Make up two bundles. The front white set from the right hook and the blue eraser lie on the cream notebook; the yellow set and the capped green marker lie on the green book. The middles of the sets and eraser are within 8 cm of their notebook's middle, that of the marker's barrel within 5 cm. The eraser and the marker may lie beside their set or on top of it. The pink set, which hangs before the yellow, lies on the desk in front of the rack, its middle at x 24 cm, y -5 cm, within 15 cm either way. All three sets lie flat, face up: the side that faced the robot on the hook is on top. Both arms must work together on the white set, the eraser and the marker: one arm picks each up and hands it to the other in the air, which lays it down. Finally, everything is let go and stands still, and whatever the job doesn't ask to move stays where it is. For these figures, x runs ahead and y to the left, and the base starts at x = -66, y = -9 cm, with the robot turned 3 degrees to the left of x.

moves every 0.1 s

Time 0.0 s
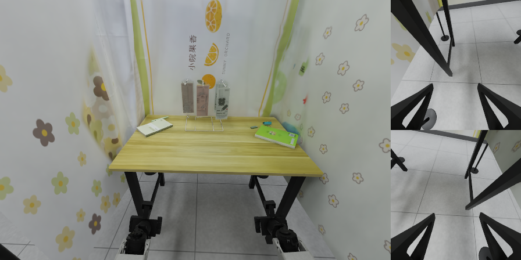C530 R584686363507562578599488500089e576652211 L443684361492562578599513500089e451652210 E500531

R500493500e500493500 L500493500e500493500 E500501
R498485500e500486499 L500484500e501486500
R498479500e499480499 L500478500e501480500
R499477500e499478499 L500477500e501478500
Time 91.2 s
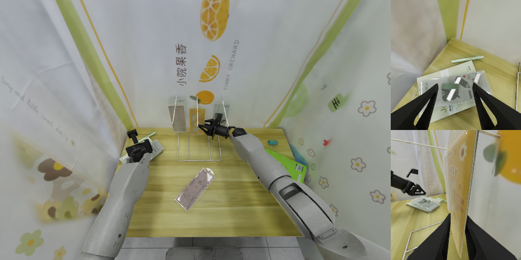C552 R504666391407500537537500593024e578632270 L424682364466567566589500546069e430646220 E500553

R500498500500500500495
R500498500500500500495
R500499500500500500495
R500499500500500500495
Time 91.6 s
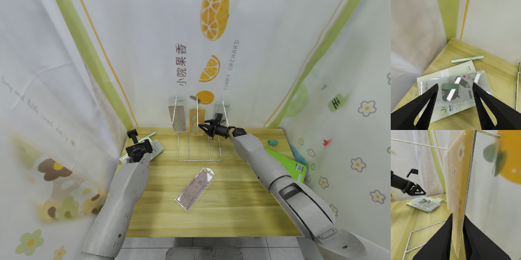C552 R504666391407500537537500593017e578632270 L424682364466567566589500546069e430646220 E500553

R500498500500500500495
R500498500500500500495
R500499500500500500495
R500499500500500500495
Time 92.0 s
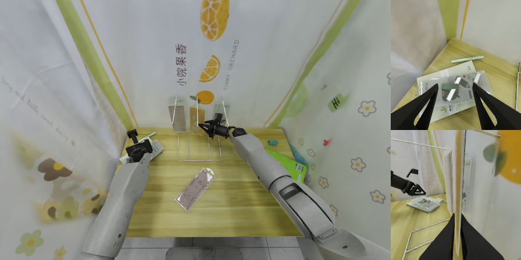C552 R504666391407500537537500593008e578632270 L424682364466567566589500546069e430646220 E500553

R500498500500500500495
R500498500500500500495
R500499500500500500495
R500499500500500500495
R500498500500500500509
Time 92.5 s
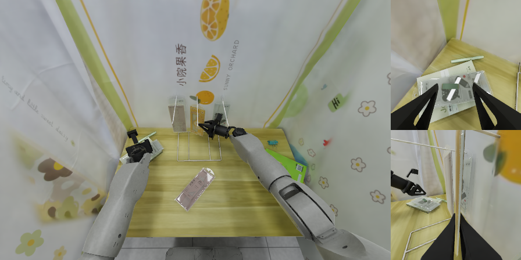C552 R504666391407500537537500593007e578632270 L424682364466567566589500546069e430646220 E500553

hold
R500498497
R500498493
R501498484
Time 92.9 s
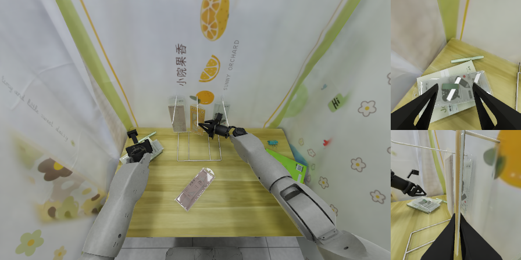C552 R504665390407499538538499593007e579633268 L424682364466567566589500546069e430646220 E500553

R501501476
R502502470
R502502469
R501500469
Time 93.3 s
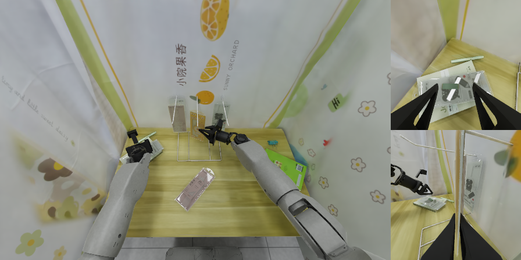C552 R505665379407499538538500593007e585638258 L424682364466567566589500546069e430646220 E500553

R501500469
R501500469
R502500469
R502498472
